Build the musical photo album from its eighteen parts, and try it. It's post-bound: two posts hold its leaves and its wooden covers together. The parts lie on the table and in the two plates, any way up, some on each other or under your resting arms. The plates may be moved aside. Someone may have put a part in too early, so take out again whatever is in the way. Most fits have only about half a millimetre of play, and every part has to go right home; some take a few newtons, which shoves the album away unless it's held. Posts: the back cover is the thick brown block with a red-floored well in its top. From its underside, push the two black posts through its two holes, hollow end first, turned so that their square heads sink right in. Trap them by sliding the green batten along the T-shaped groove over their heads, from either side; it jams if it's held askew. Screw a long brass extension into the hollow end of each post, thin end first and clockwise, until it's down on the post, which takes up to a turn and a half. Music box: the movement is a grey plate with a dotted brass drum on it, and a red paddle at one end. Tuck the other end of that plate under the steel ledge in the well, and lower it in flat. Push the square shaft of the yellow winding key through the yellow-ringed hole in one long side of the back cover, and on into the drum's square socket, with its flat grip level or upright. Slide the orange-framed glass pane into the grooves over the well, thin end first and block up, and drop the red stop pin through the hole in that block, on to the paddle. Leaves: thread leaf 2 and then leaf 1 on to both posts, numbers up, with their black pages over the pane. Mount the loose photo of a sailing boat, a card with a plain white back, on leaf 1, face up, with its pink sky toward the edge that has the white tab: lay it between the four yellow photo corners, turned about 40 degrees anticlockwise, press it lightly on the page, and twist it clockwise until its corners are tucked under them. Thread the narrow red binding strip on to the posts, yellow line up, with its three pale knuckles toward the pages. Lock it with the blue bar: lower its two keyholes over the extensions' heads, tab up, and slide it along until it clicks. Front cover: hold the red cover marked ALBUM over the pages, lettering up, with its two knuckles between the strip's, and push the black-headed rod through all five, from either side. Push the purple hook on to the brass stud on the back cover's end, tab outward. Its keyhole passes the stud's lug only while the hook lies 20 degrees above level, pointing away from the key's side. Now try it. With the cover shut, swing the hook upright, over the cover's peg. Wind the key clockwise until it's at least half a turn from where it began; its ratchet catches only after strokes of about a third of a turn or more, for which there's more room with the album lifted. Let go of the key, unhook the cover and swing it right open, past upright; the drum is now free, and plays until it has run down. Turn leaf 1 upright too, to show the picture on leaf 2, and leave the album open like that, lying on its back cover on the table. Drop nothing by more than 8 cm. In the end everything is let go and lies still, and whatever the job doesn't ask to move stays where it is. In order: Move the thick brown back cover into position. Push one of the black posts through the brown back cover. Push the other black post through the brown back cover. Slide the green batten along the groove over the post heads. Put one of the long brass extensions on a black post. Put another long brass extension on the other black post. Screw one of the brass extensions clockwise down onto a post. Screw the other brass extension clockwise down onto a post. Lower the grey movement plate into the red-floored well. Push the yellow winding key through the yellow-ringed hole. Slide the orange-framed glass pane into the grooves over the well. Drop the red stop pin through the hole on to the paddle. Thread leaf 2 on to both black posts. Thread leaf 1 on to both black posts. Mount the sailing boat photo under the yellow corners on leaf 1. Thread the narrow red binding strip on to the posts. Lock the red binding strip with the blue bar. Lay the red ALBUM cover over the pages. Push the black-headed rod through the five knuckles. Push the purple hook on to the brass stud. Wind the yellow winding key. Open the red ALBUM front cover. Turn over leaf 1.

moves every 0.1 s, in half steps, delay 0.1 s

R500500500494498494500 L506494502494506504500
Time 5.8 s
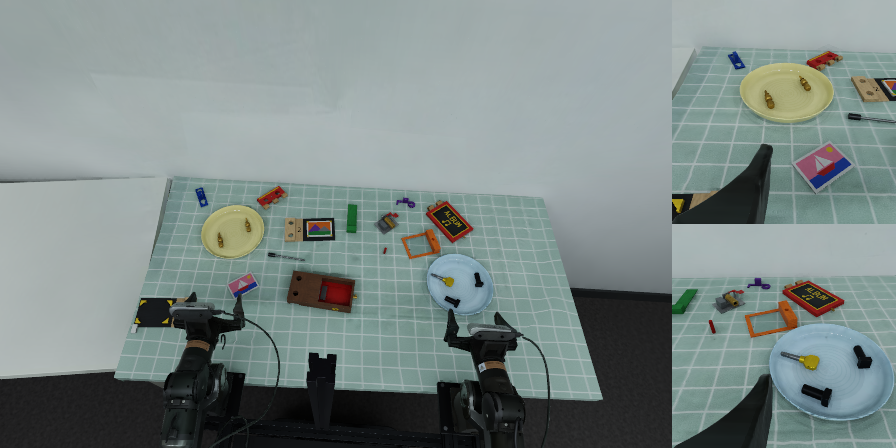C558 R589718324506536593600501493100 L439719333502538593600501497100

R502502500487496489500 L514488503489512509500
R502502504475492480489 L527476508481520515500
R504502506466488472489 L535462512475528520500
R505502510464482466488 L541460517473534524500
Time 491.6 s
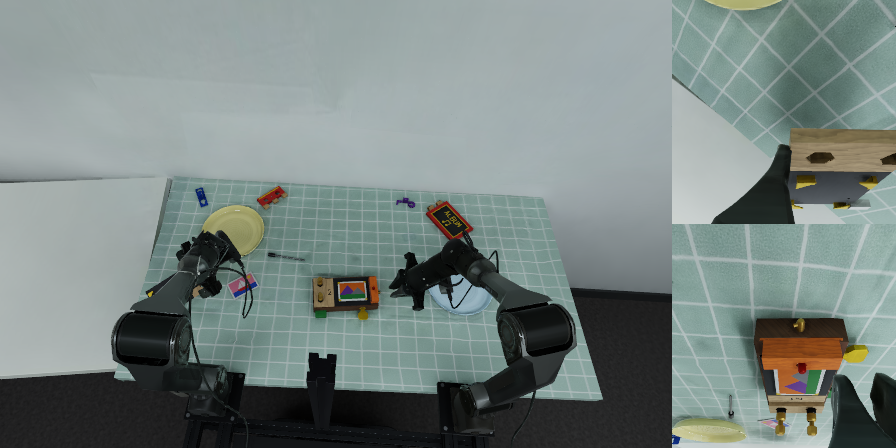C558 R545736341450586497505499400016 L421731350461591512561535429080

L552460525526458474490
L554460523526458472490
L557460520524460470490
L559462520524460470490
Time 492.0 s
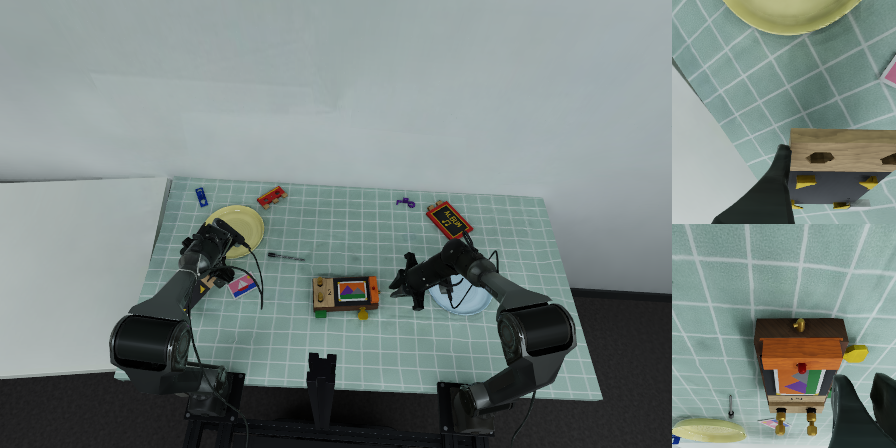C558 R545736341450586497505499400016 L427727353468593515577535447080

L561462518522458469490
L563462518520458467490
L565464516518458465490
L567464514516460465490
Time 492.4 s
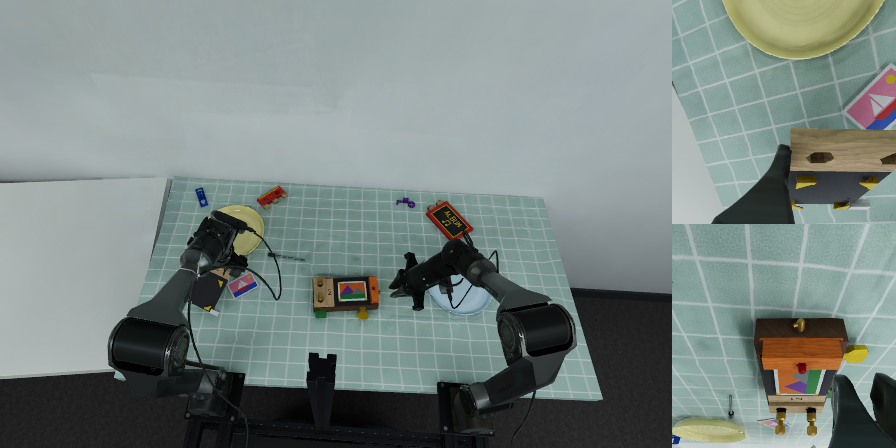C558 R545736341450586497505499400016 L435724356478596519591527469080

L567466512514460465490
L569466510512460465490
L571468508510460463490
L571468508510458461490
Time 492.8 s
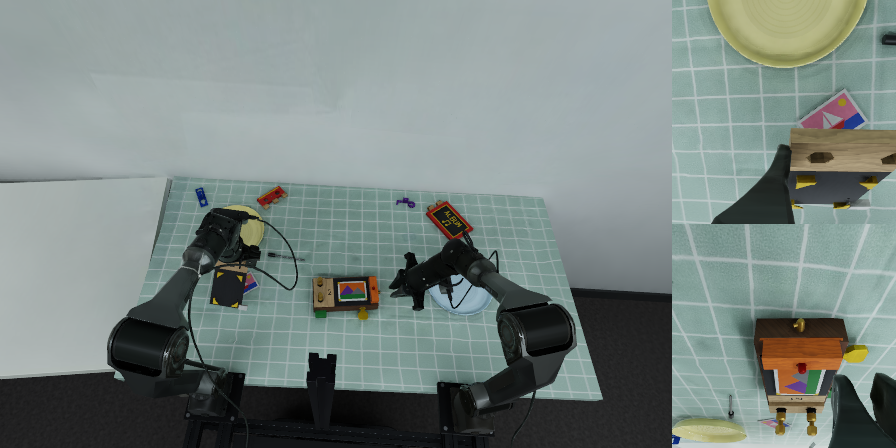C558 R545736341450586497505499400016 L446721357491598520599510495080

L572470505506458462490
L572472505504460462490
L572474503502460462490
L572478502500460462490
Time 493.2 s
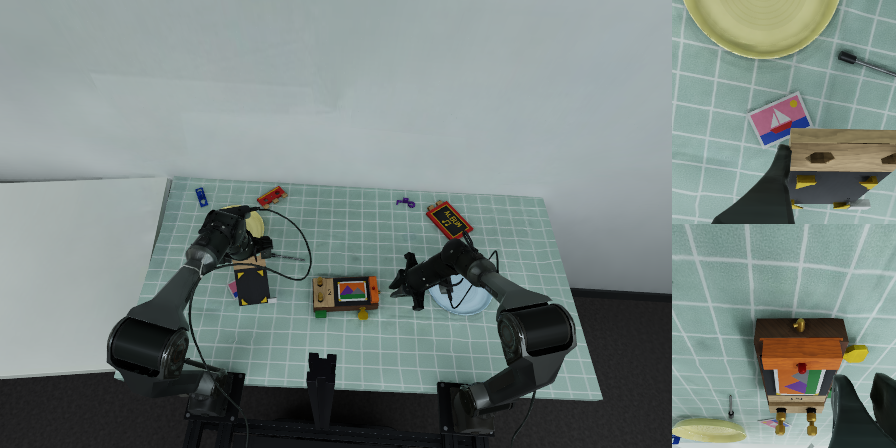C558 R545736341450586497505499400016 L454719358502598521599494516080

L574480501496460464490
L574482501496460464490
L574486501494460464490
L572488500492460464490
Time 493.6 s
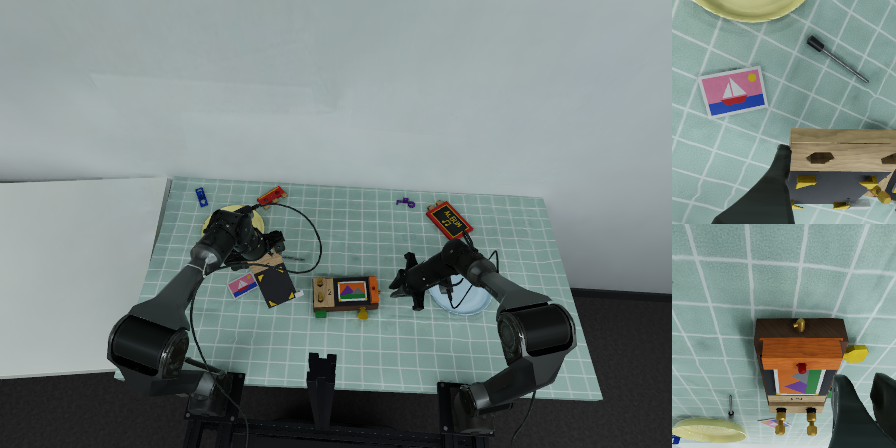C558 R545736341450586497505499400016 L464718356514597519590479538080

L572490500488460465490
L572490500488460465490
L570492500486460467490
L568494500484460467490
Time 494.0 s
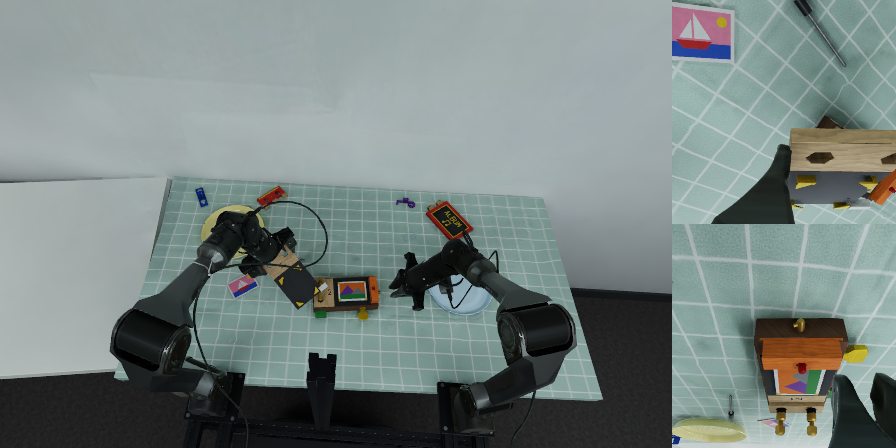C558 R545736341450586497505499400016 L474719355525595516575470559080

L566500496482460469490
L566500494482460471490
L562504492480460473490
L559510488476460473490
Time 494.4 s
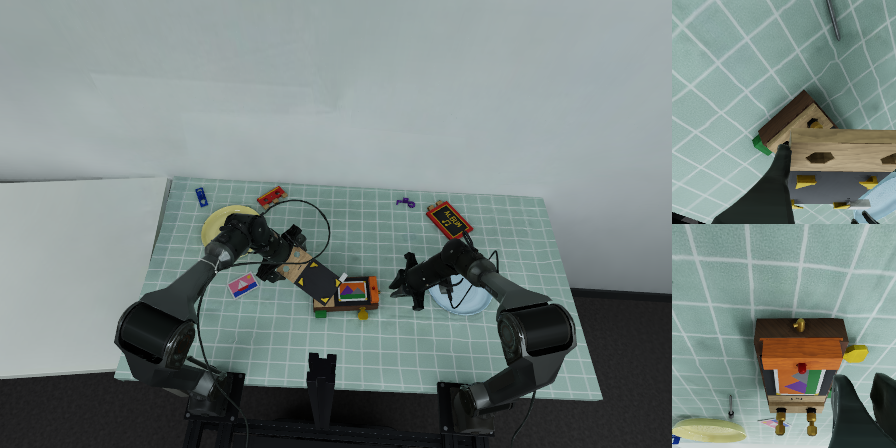C558 R545736341450586497505499400016 L483720354535593513555468577080

L555516487474460476490
L553518487473460478490
L549518485471460480490
L547520485471458482490
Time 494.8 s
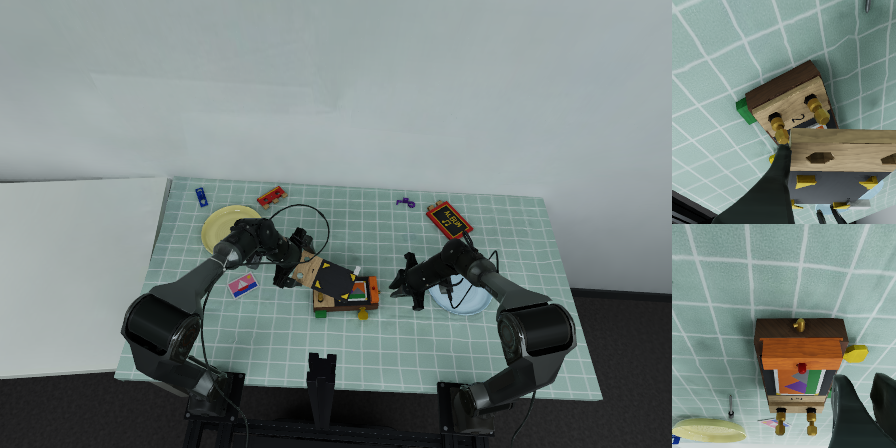C558 R545736341450586497505499400016 L490723351542590508533476591080

L545522483471458482490
L543524483471458484490
L537524484475464486490
L531522486477470489490
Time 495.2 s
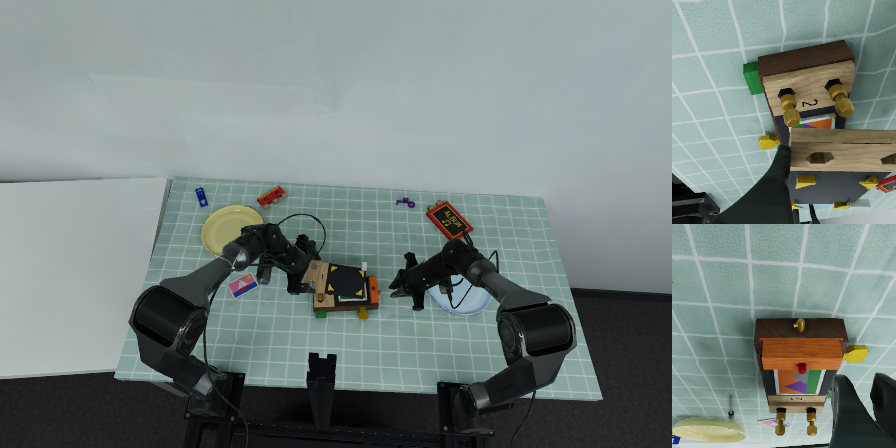C558 R545736341450586497505499400016 L496728348547588504510490599080

L524512493486480493490
L520510495490486495490
L518510495494488494490
L516508495496490494490
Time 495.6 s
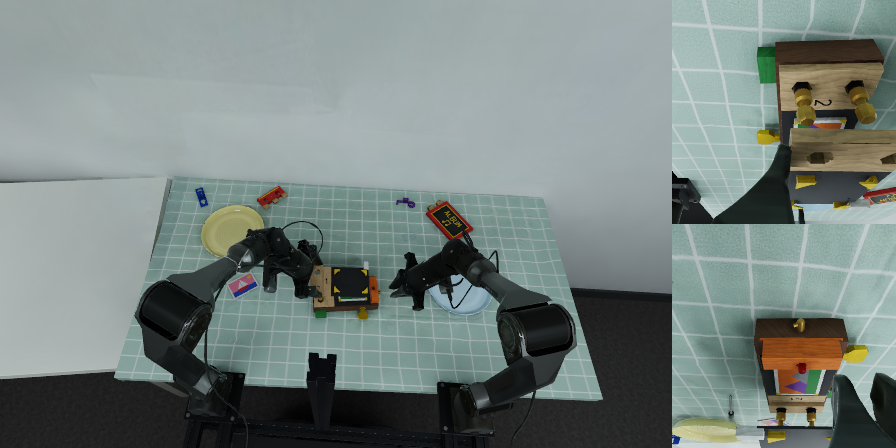C558 R545736341450586497505499400016 L498731347549587502499498600080

L512508495496494494490
L512510497498496496490
L510508499
L510506499
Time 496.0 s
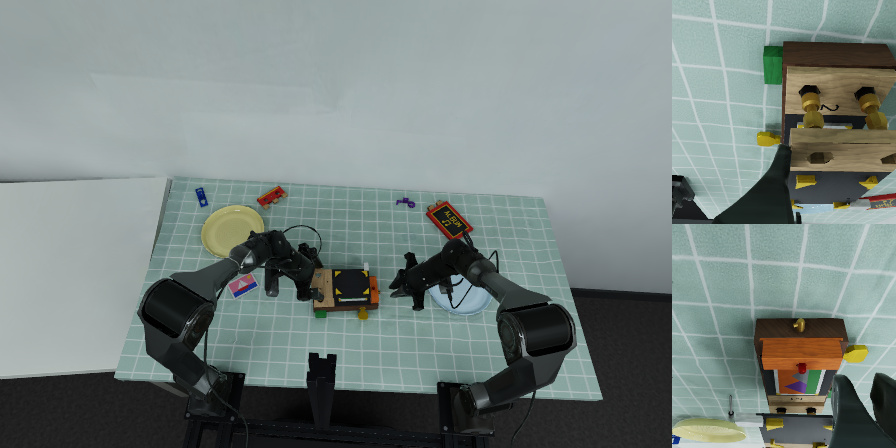C558 R545736341450586497505499400016 L499734347549587502495501600080

L510504499
L510504499
L510502499
L510500499
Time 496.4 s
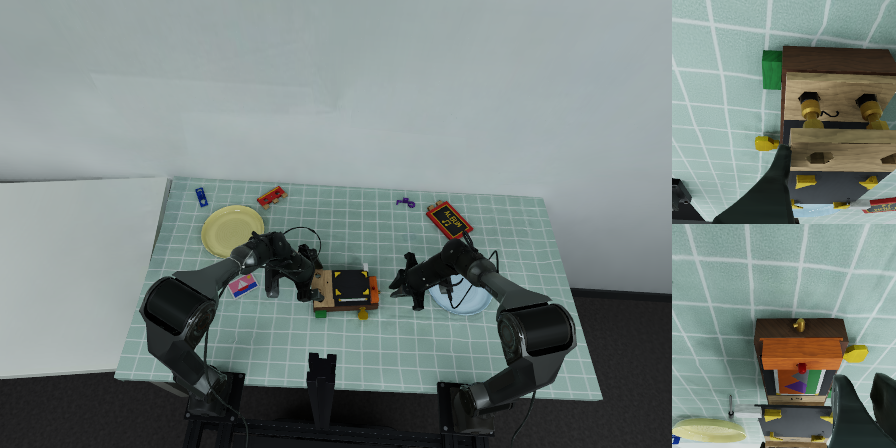C558 R545736341450586497505499400016 L499735347549587502494501600080

L510496499
L510496497
L510496497
L508496498
L508494500
L510494499
L510494499
L510494499
L510494499
L510494499
L508494500
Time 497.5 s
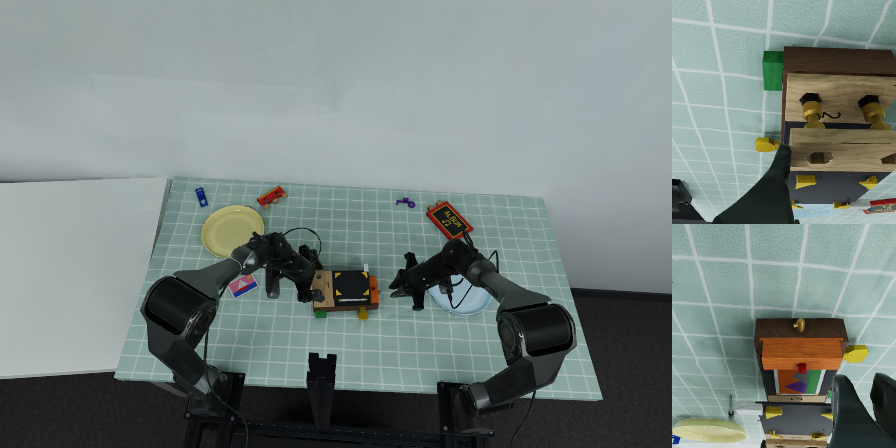C558 R545736341450586497505499400016 L499736346549587502495501600080

L504496500
L502496502
hold
hold
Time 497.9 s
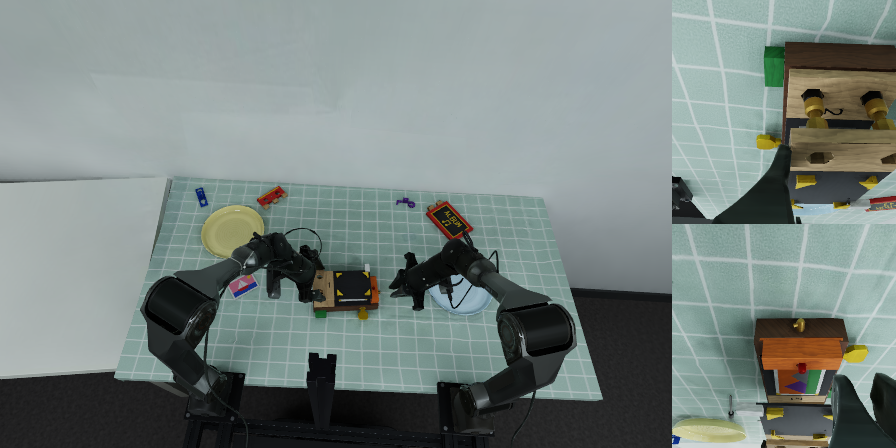C558 R545736341450586497505499400016 L500736346550587502495501600080

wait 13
L502502500
L502504500502498498490
L502506500
L500508498502498498490
L498512494
L496516492
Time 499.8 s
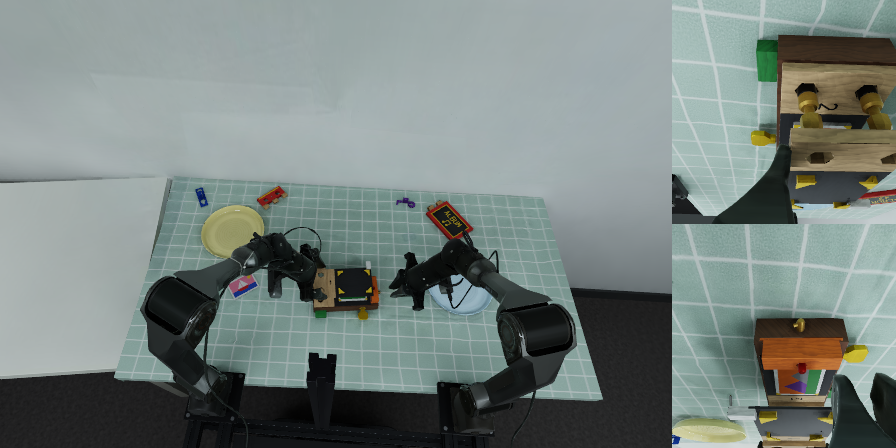C558 R545736341450586497505499400016 L501735347552586504494499600080

L496516492
L496518492
L496518492
L496518492
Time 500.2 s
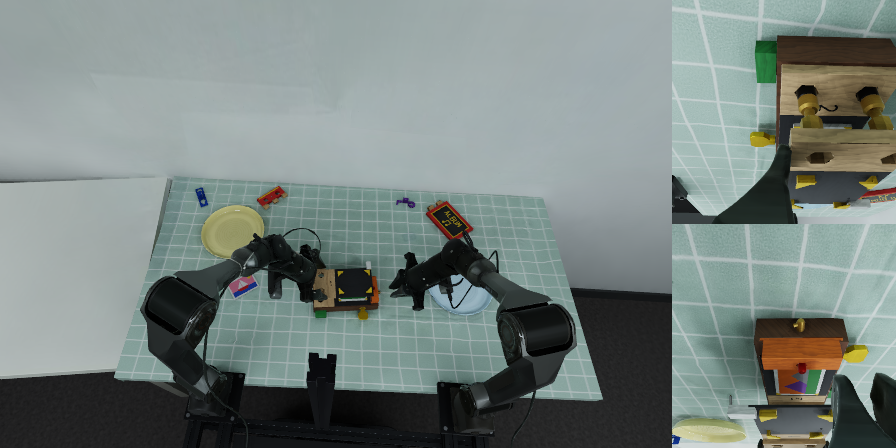C558 R545736341450586497505499400016 L501736347552585505494498600080

L496518492
L496518492
L493518490
L493516490
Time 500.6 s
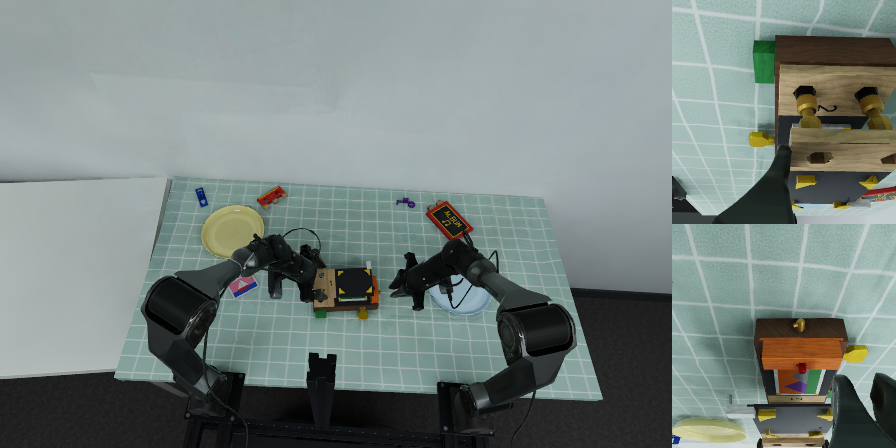C558 R545736341450586497505499400016 L501736348552585505494498600080

L493516490
L496516492
L496516492
L495516490
L496516492
L496516492
L495516490
L496514492
L496514492
L495514490
L493510490
L493504488
L493502488
L493500488
L493500490
L493500488
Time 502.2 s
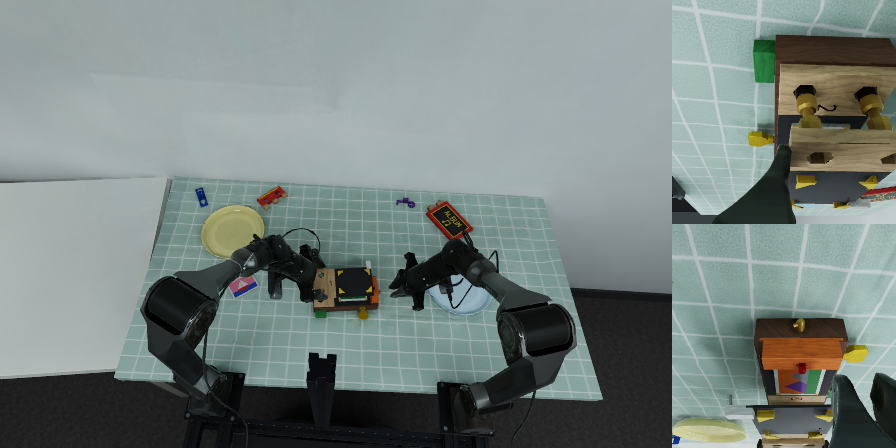C558 R545736341450586497505499400016 L501736348552585506493498600080

L495502488
L495504488
L495504488
L495504490
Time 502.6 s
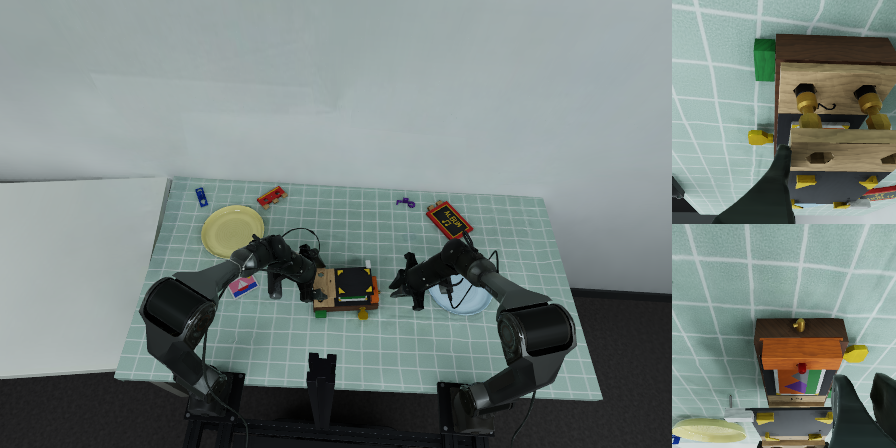C558 R545736341450586497505499400016 L501735348552585506493498600080

L495504490
L495504490
L495506490
L495504490
L496504492
L496504492
L498504492
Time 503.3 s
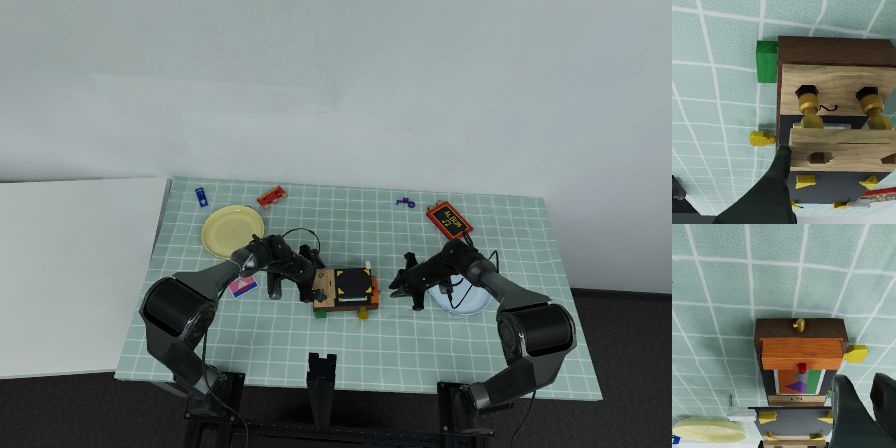C558 R545736341450586497505499400015 L500735347552585505493498600080

L498504492
L496504492
L496504494
L496504492
L496504492
L496504494
L496504492
L496504492
L496504494
L496504494
L496504492
L496504492
L496504494
L496504492
L496504492
L496504494
L496504492
L496504492
L496504492
L496504494
L496504494
L498504494
L498504494
L498504494
L498504494
L498504496
L498504496
L498504496
L498504496
L498504496
L498504496
L498504496
L498502496
L498502496
L498502496
L498502498
L500502498
hold
hold
L500502498
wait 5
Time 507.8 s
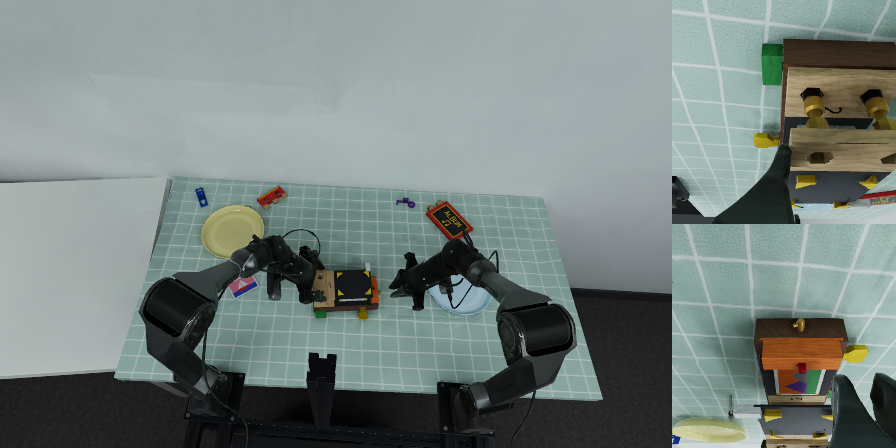C558 R545736341450586497505499400015 L500736346551586504494499600080

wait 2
L498502502
L498504502
L498504502
L500504502
L500504504
L500504504
L500502504
L500502504
L500502504
L500502506
L500502506
L500502504
L500502504
L500502504
L500502504
L500502504
L500502504
hold
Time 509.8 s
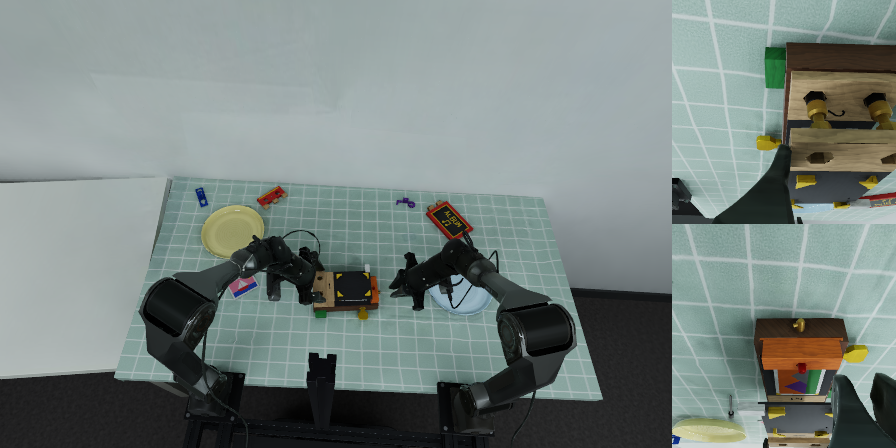C558 R545736341450586497505499400015 L500736346551586504494499600080

hold
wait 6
L500502502
L500504502
L500506502
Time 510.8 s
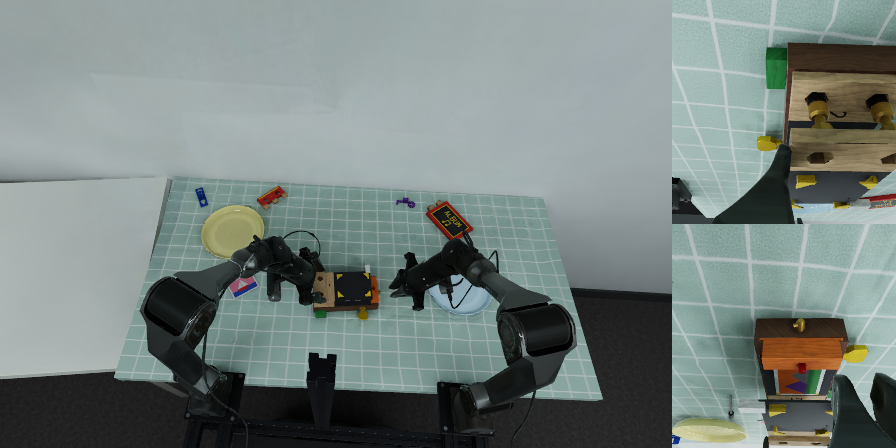C558 R545736341450586497505499400015 L500737346551586503494500600080

L498506502
L498506502
L498508500
L496506498
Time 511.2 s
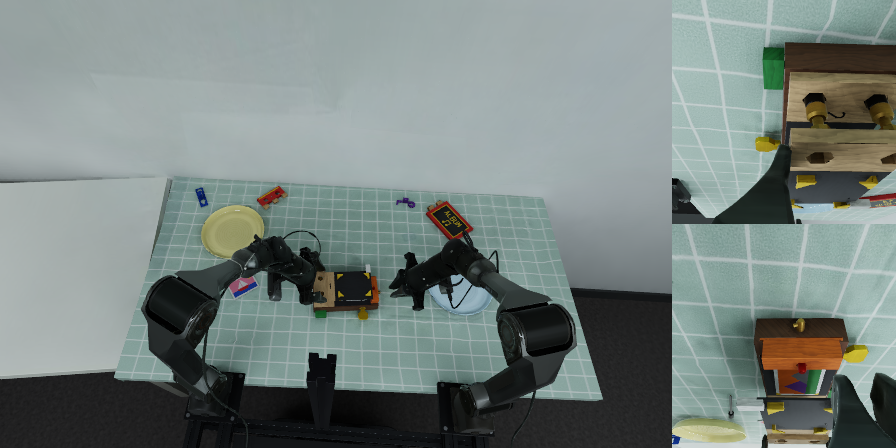C558 R545736341450586497505499400015 L500737346552586503494499600080

L496506498
L496504498
L498504498
L498504498
L498504496
L498504498
L498504498
L498504498
L498504498
L498504498
L498504498
L498504498
L498502498
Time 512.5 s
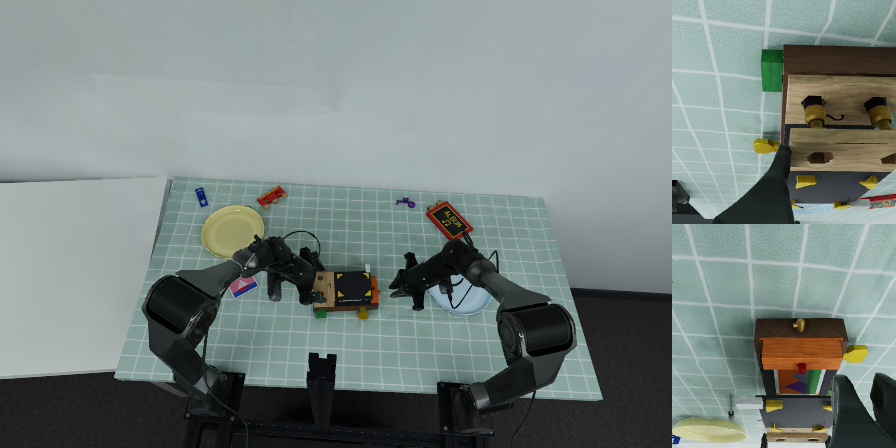C558 R545736341450586497505499400015 L500738346552586504494499600080

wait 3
L498506498
L498512498
L498516498
L500516500
L500514502
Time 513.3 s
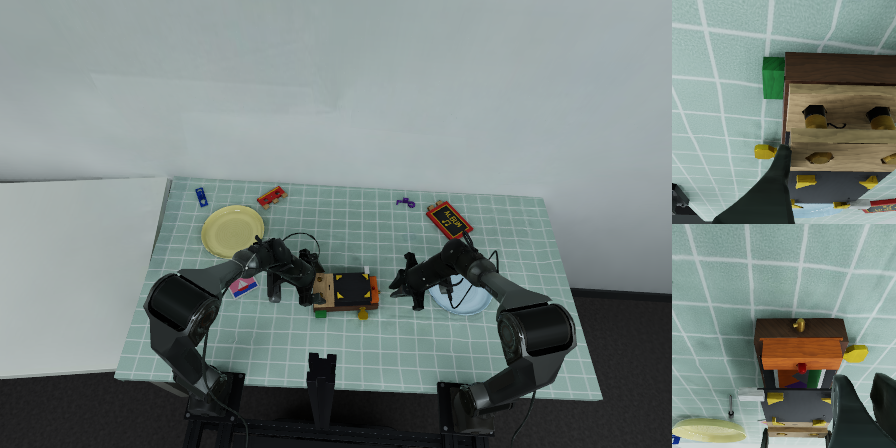C558 R545736341450586497505499400015 L500740346551586503494500600080

L500514502
L500516502
L500516502
L500510502
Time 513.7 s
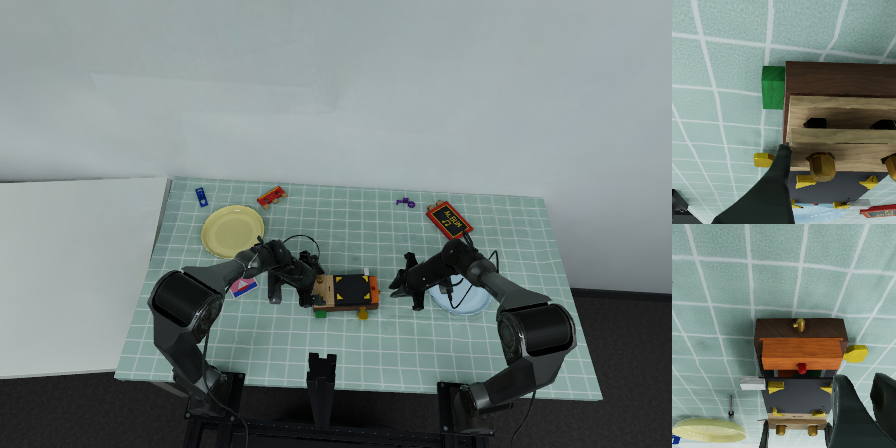C558 R545736341450586497505499400015 L500742346551586503494500600080

L500512500
L500512502
L500512502
L500510500
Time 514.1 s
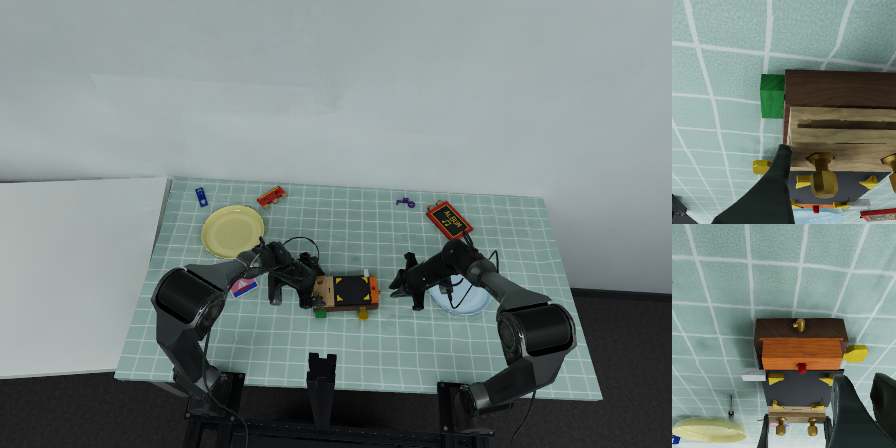C558 R545736341450586497505499400015 L500745346551586503494500600080

L500506502
L500504502
hold
hold
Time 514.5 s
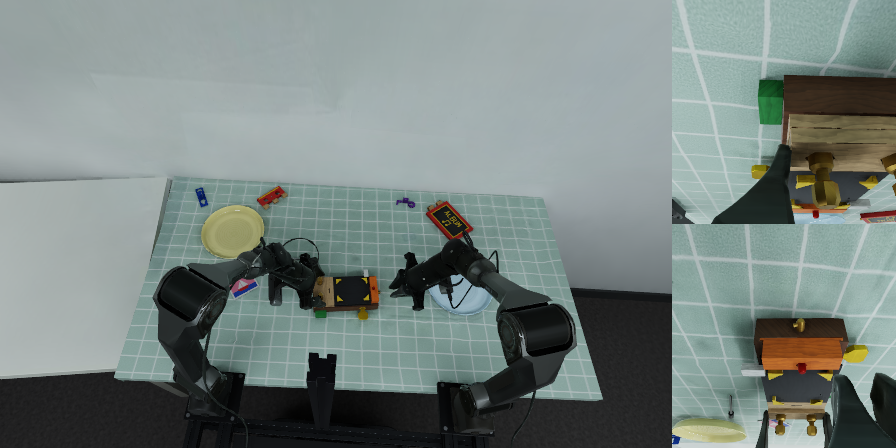C558 R545736341450586497505499400015 L500746346551586504494499600080

hold
hold
R512498501 L500502500500498500514
R524494502 L500502500500498500508
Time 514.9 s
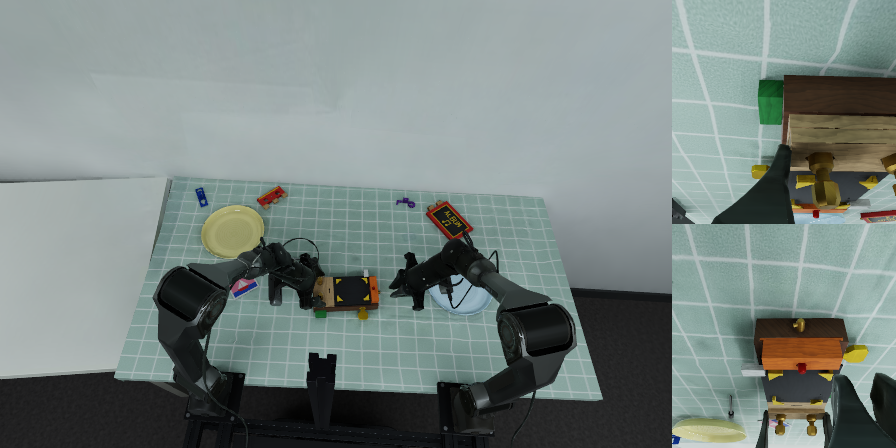C558 R545736341450586497505499400015 L500746346552586504494499600081

R530492500
R530490500
R524490499 L490478499
R520492499 L476458498
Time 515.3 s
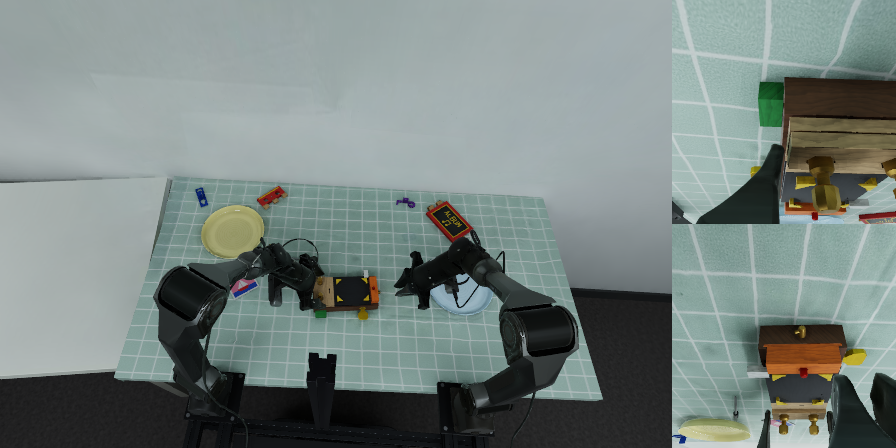C558 R548735342449586497504499400015 L500746346551586504493500600088

R516492499500496498500 L464450500508512503500
R514492499 L458454497512524507500
R510492501 L460470498519536511500
R508492503 L464482504523542511500
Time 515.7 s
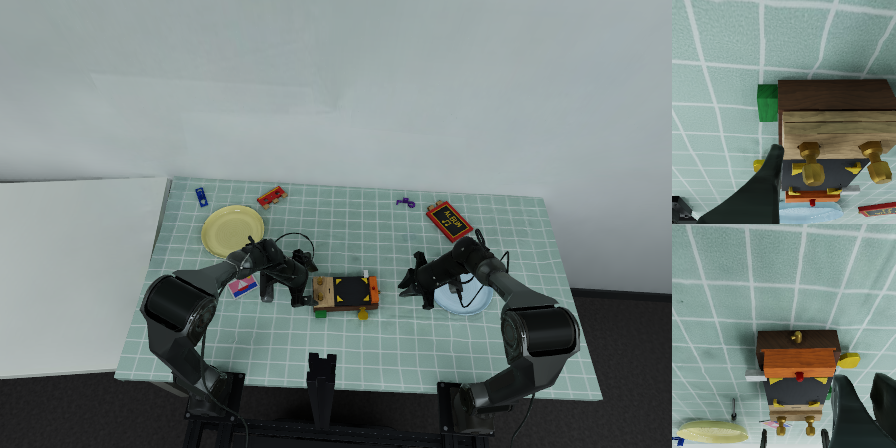C558 R551735341450586496505498400015 L494741346550587504498496600088

R506492504 L469490510525548512500
R506494502 L471494512527548512500
R504494502 L471496512527550512495
R504494502 L471496512525550512495
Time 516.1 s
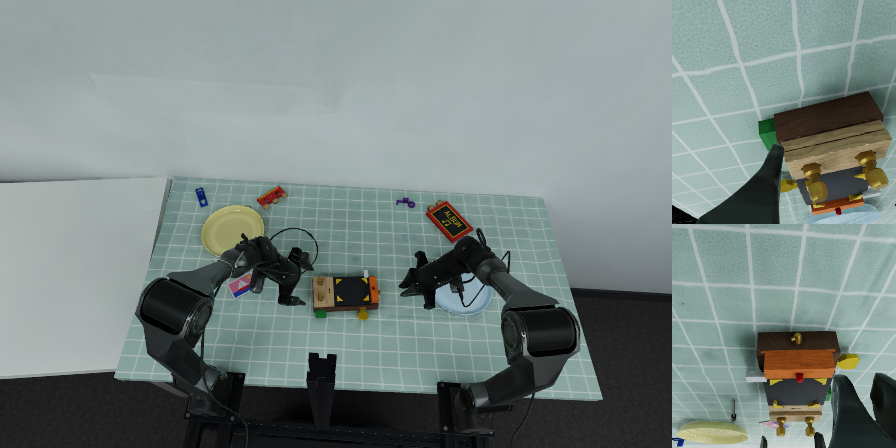C558 R551734341450586495505498400015 L489741347545589503522485596086

R504494502 L469498512525550512500
R504494502 L469498512523550513500
R504494502 L469498512523550513500
R502496502 L469500512523550513500
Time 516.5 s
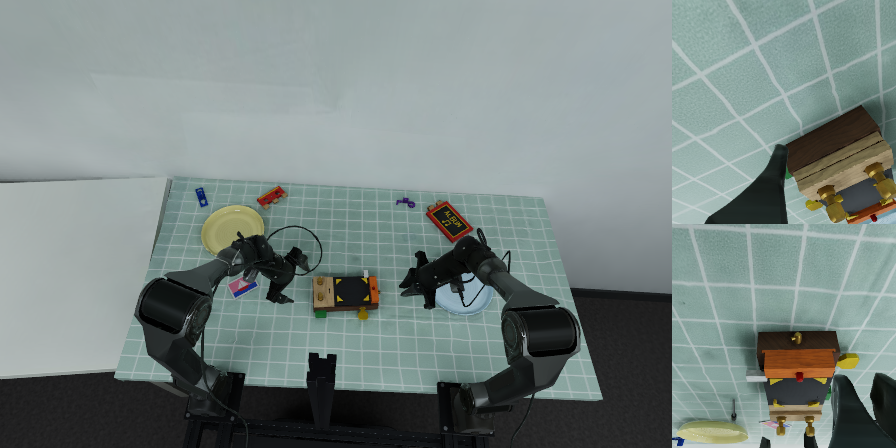C558 R551734341450586496505498400015 L484742348541591503547476585083

L467500512521550513500
L467500510521550513500
L467502510519550515495
L467502510519552515495
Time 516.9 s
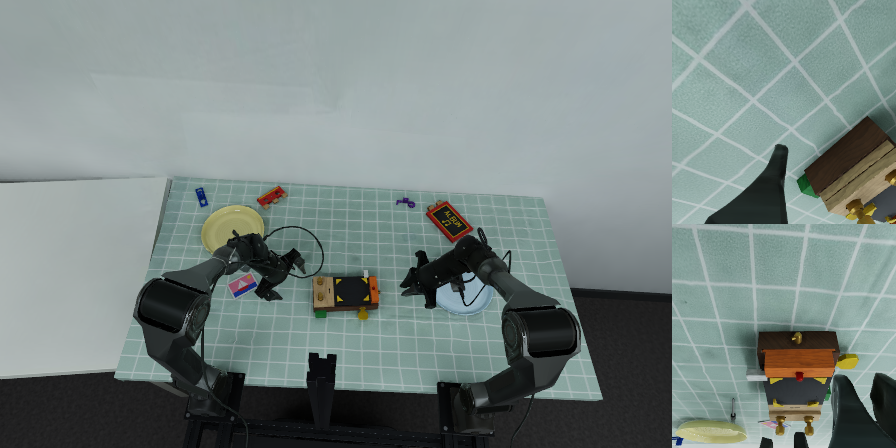C558 R552734341450587496506498400015 L478743350536593503570471565081

L465502510517552515500
L465502510517552515500
L465500510515552515500
L465500510515552513500
